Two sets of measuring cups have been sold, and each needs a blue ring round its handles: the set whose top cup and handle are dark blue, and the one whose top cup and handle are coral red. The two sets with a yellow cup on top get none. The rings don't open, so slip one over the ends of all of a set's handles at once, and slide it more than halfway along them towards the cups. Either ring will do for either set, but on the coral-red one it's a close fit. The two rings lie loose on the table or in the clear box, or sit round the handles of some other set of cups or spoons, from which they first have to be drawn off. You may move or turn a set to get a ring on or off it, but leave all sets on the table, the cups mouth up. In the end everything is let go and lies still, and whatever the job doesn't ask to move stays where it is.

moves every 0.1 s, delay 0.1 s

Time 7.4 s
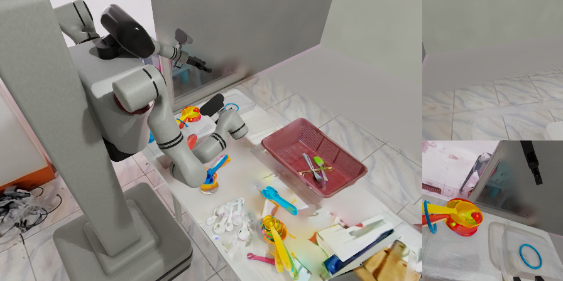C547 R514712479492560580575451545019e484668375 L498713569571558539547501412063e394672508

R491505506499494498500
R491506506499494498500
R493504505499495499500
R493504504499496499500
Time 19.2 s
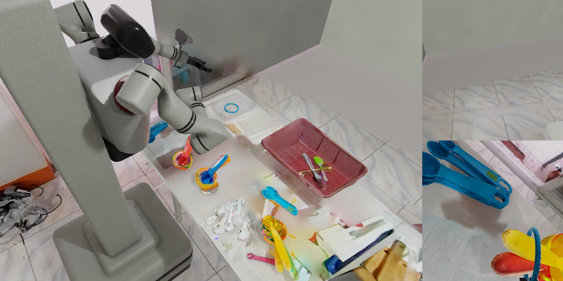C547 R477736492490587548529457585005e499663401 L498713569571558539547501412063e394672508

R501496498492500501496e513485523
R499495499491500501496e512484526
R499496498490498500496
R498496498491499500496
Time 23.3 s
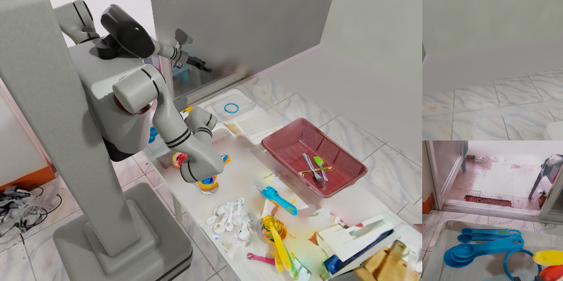C547 R462726474459568560576489565019e492663372 L498713569571558539547501412063e394672508

R484510508503509512500
R484511509503508511500
R484514512503506509500
R485517514502505507500
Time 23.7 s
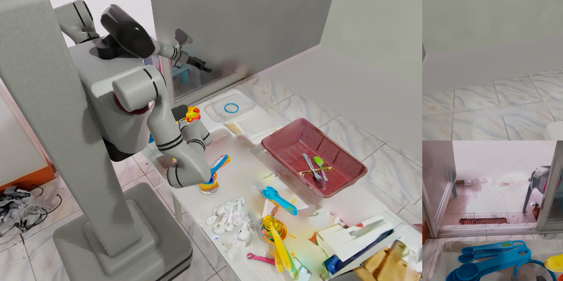C547 R456731477456558568583498555023e484666370 L498713569571558539547501412063e394672508

R488516514501503505500
R491514512501501503500
R494512509
R496510508
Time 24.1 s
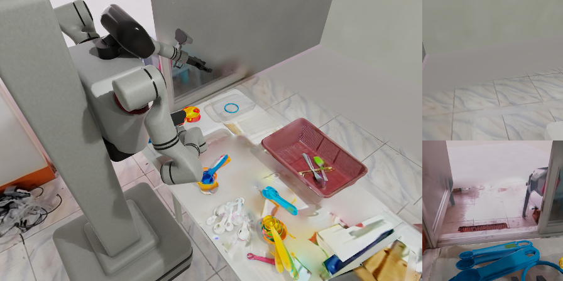C547 R453738481456555571585501553023e479670375 L498713569571558539547501412063e394672508

R497506504
R497504502
R497502495
R497501489
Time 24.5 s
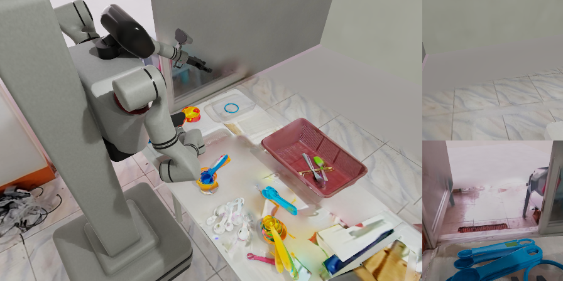C547 R452741482456555571585501552023e477671376 L498713569571558539547501412063e394672508

R496501481
R494501477e499493481
R494501475e498492480
R497501476
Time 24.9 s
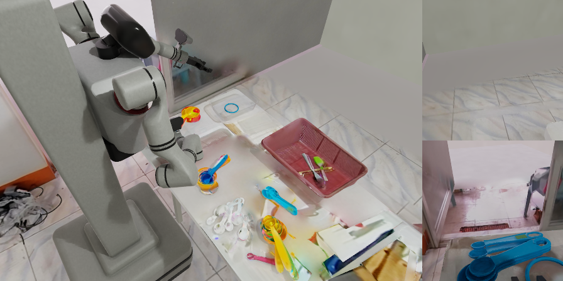C547 R450740475455554571585501552023e475669370 L498713569571558539547501412063e394672508

R496502476
R494502475
R494501476
R494501476
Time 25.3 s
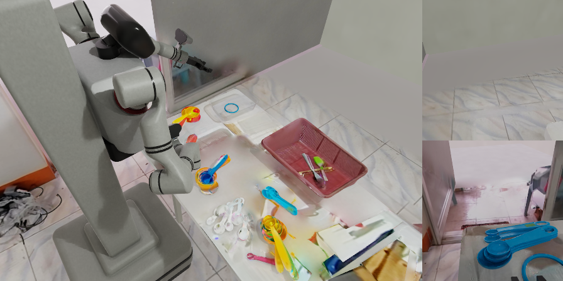C547 R449740466456554571585501552023e473666364 L498713569571558539547501412063e394672508

R498494488
R502488501
R511490511498495498500
R517497511496491496500
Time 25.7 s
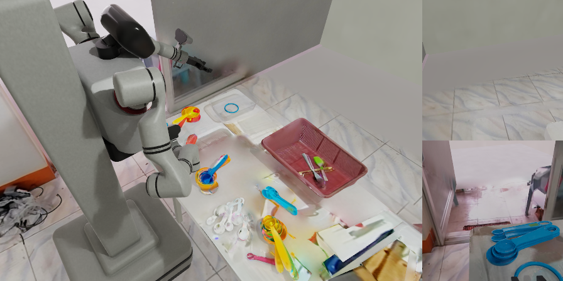C547 R449738463455555570585503552023e474664361 L498713569571558539547501412063e394672508

R518498511497491495500
R514499508498493496494
R511501506498494497494
R509501505498495498500
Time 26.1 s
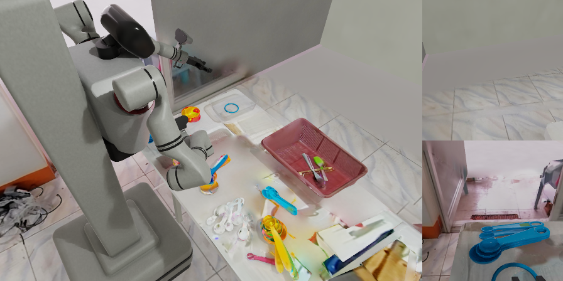C547 R455737467451560563579501561020e485664367 L498713569571558539547501412063e394672508

R507501504498496498500
R506501504498497499500
R507501503498497499500
R506500503499497499500
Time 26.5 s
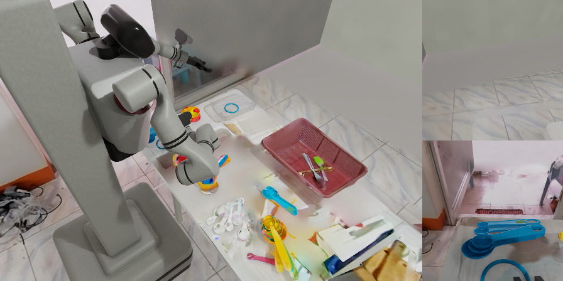C547 R459737469449563559576500565018e491664371 L498713569571558539547501412063e394672508

R505500504499497499500
R503500502
hold
hold
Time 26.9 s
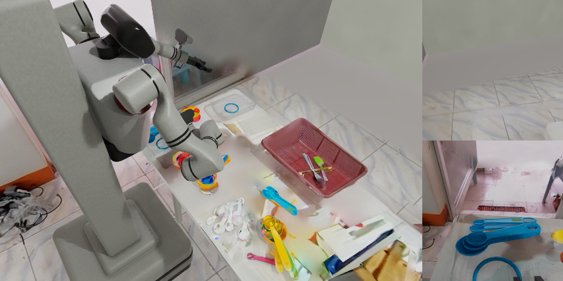C547 R461737470449564557574500567018e493663374 L498713569571558539547501412063e394672508

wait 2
R494503505
R489505509
R490504507
R493504506
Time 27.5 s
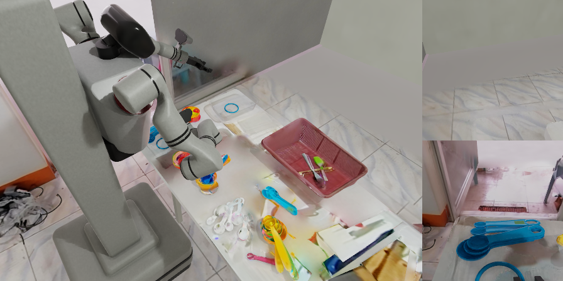C547 R458738472448564557574501567018e493664376 L498713569571558539547501412063e394672508

R493506505
R493505506
R496503503
R498504502
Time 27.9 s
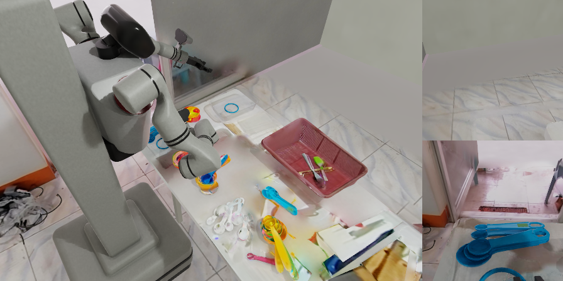C547 R456739474448564557574501567018e491665378 L498713569571558539547501412063e394672508

R498506502
R498506502
R498504501
R499504501
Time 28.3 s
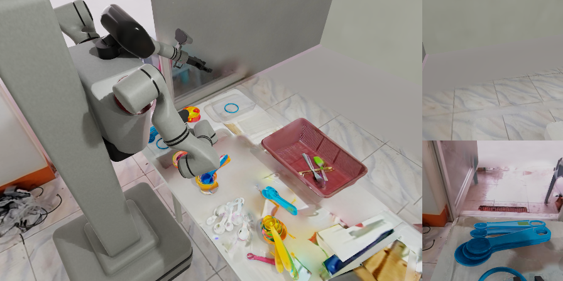C547 R455741474448564557574500567018e491666379 L498713569571558539547501412063e394672508

R499504501500499500493
R499503501500499500493
R500502499500500500485
R499502498499500500488
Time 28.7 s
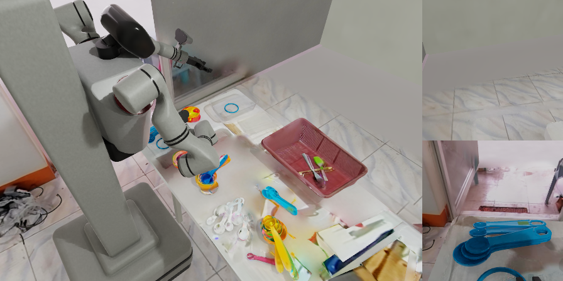C547 R455742475448564557574500567008e491667380 L498713569571558539547501412063e394672508

R500502499
hold
hold
hold
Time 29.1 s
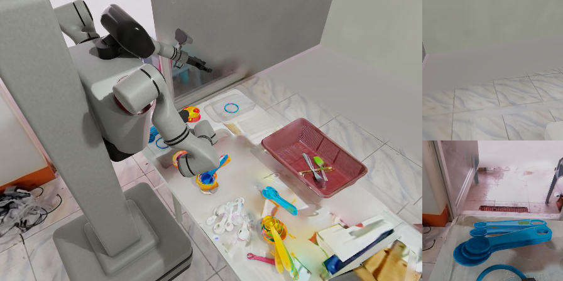C547 R455742475448564556574501567000e490667380 L498713569571558539547501412063e394672508

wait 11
R500500499500500500515
R500498500500500500515
R501497499500506500512
R502497498500511500500
R502498497500513500500
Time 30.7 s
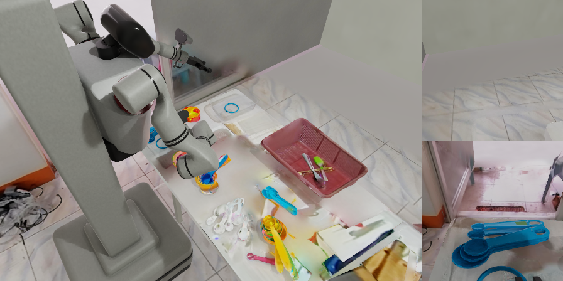C547 R455742475451564559577501563014e489667377 L498713569571558539547501412063e394672508

R503497498500513500500
R503498498501513499500
R503499498501513499500
R502500498500513500500
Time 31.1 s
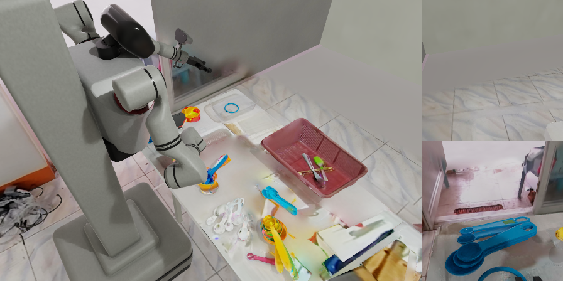C547 R456742474463565567588501548014e481667369 L498713569571558539547501412063e394672508

R501499500501513500500
R499499501501508500500
R499501501501503501500
hold
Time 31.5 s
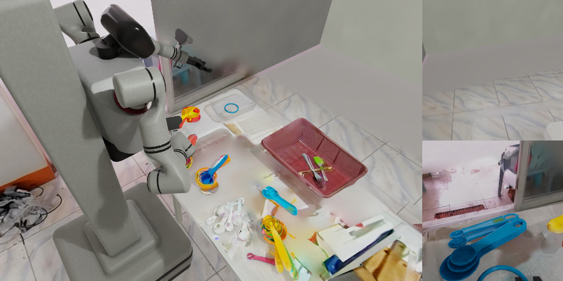C547 R457742473473564572594500535014e471667365 L498713569571558539547501412063e394672508

R500502500
R500502499499500500486
R500502498499500500486
R499501498500500500494
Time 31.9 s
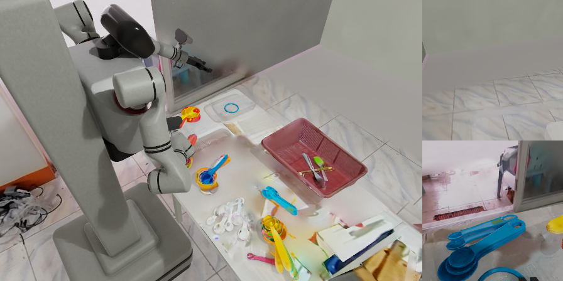C547 R457742474473564572594500535005e471667365 L498713569571558539547501412063e394672508

hold
hold
hold
hold
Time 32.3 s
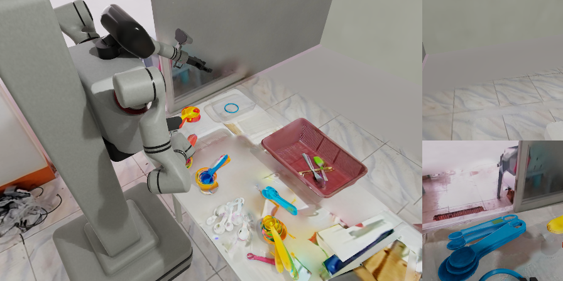C547 R457742474473564572594500535005e471667365 L498713569571558539547501412063e394672508

hold
R502490497
R504480495499500500496
R511475498495504501496
R513477497490507503496
R515477499488508504496
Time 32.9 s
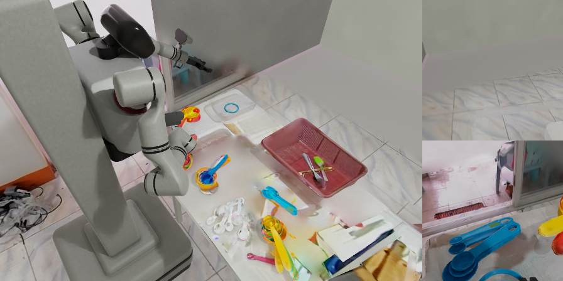C547 R459736471474568569595505530005e470667364 L498713569571558539547501412063e394672508

R515478499486509505496
R517478500486509504496
R518479500487509504496
R521482499487509503496e533504532
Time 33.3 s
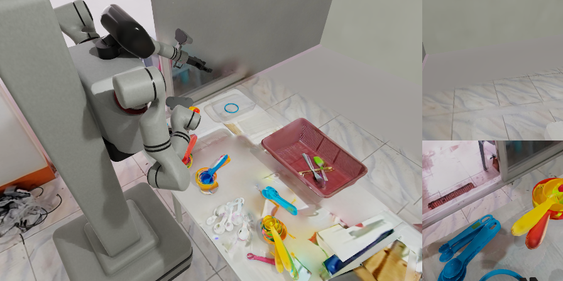C547 R466728469478580556597518513005e472670372 L498713569571558539547501412063e394672508

R523483498486510503496e539499534
R527486497486510502496
R528488497487510502496
R528491496487510502496
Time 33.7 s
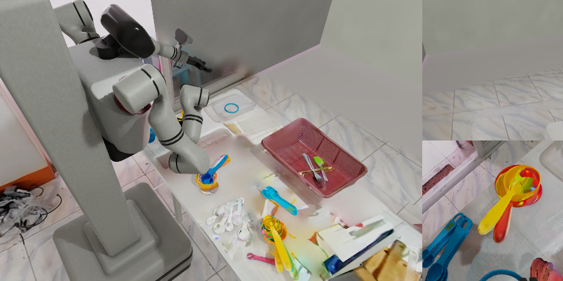C547 R477723466482590540597523492005e485670385 L498713569571558539547501412063e394672508

R529492495487511501496e534484528
R530494495487512500496e533481525
R534495494487511499497
R534497494487512499497
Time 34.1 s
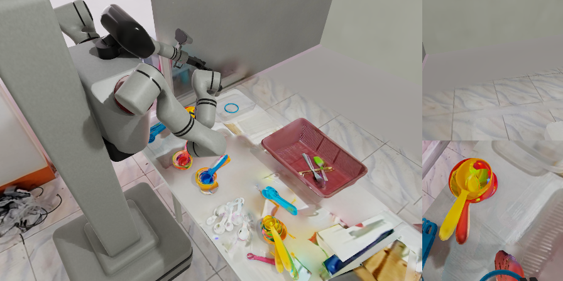C547 R490722462486596524593521469004e497665396 L498713569571558539547501412063e394672508

R533499494487513499497
R533501493487513498497
R534502493487513498497e519478520
R520500498493507498497e515484510
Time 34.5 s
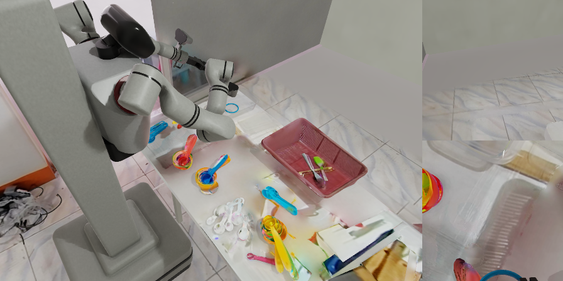C547 R504723458490599506585511448004e504658405 L498713569571558539547501412063e394672508

R521501497494507497497
R526505492490510497497
R521503496493508498497
R520504497494507497497
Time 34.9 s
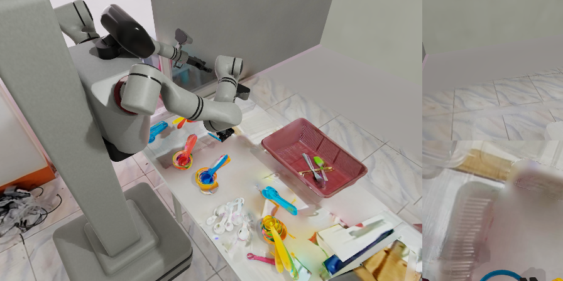C547 R514724454494600494578501437004e508653410 L498713569571558539547501412063e394672508

R526508492492510496497
R521505494494508496497
R517505494495506497497
R516508492495506498497
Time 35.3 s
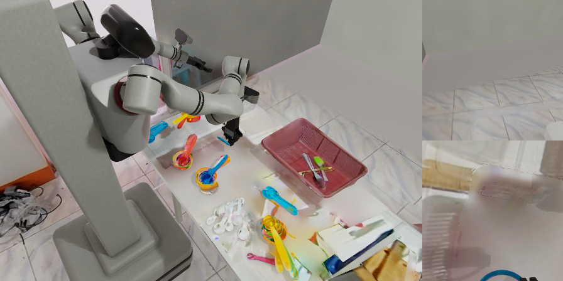C547 R523727450497599484569490429004e509649415 L498713569571558539547501412063e394672508

R516508492496505498497
R509504498498502498497
R507503498499501498497
R506505497499502499497
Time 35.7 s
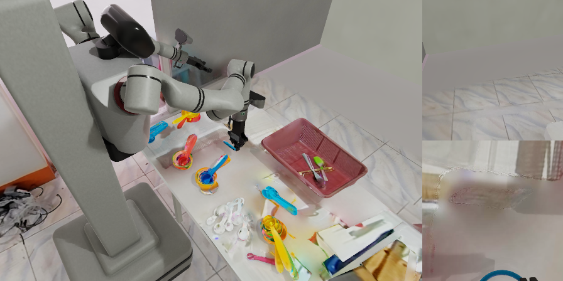C547 R528730446498598478564484425004e509648417 L498713569571558539547501412063e394672508

R505505495
R504503497500501499497
R504503498
R504504498500501499497
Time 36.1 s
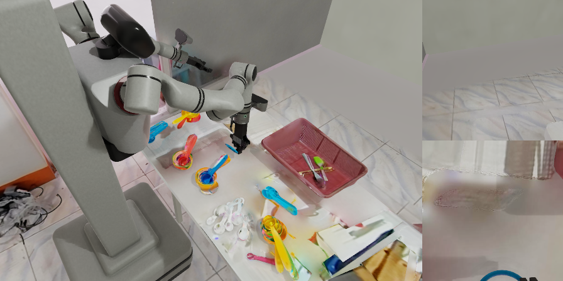C547 R530731444499597476562482424004e510648417 L498713569571558539547501412063e394672508

R504504498
R504504498499501499497
R502502500
R500500503
